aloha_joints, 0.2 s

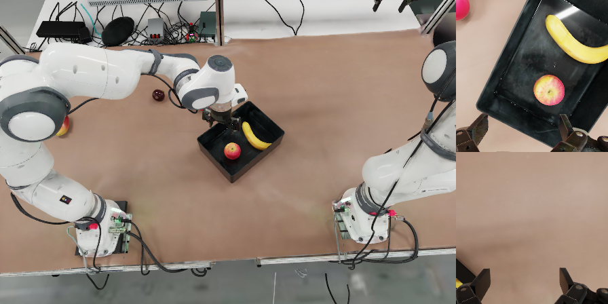R joints -7 6 0 -82 2 87 -2, 579 -588 472, -5 2 -100, -6 -100 -2, 84. L joints -28 14 -35 -117 11 127 -46, 282 21 199, 0 1 -100, -38 -93 -1, 84. Camera -249 9 1076, 44 -1 -90, -4 -100 -1
[-0.496, 0.242, -0.613, -2.036, 0.194, 2.225, -0.799, 1.00, -0.126, 0.106, -0.009, -1.438, 0.030, 1.518, -0.031, 0.99]

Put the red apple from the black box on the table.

[-0.598, 0.438, -0.591, -1.893, 0.314, 2.242, -0.909, 1.00, -0.126, 0.106, -0.009, -1.438, 0.030, 1.518, -0.031, 0.99]
